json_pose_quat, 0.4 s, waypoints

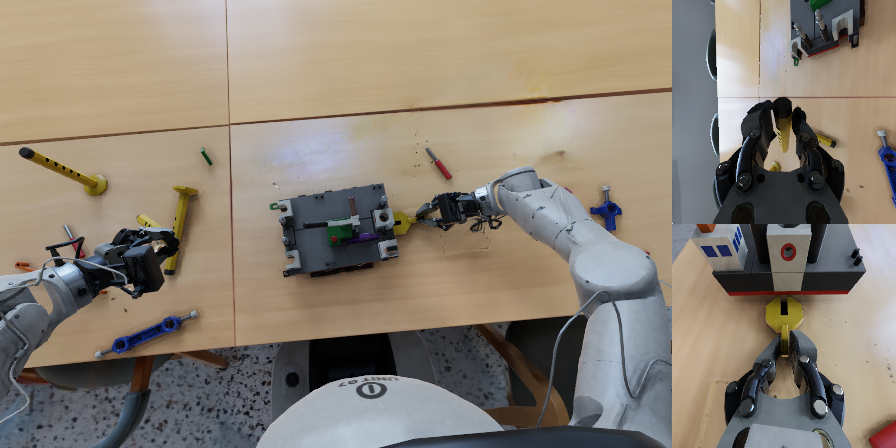R 418 -201 27, -7 88 -46, 100 8 0, 10. L 370 337 263, 48 -62 -62, -81 -5 -58, 23. Camera 238 32 909, 20 -2 -98, -9 -100 0
{"right": {"position": [0.418, -0.201, 0.027], "rotation": [0.381, -0.579, -0.628, -0.353], "gripper": 0.010}, "left": {"position": [0.370, 0.337, 0.263], "rotation": [0.018, 0.581, -0.687, 0.436], "gripper": 0.023}}

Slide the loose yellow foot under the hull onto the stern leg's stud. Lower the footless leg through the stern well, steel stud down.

{"right": {"position": [0.419, -0.200, 0.029], "rotation": [0.380, -0.579, -0.628, -0.355], "gripper": 0.000}, "left": {"position": [0.380, 0.288, 0.276], "rotation": [0.060, 0.587, -0.654, 0.473], "gripper": 0.000}}
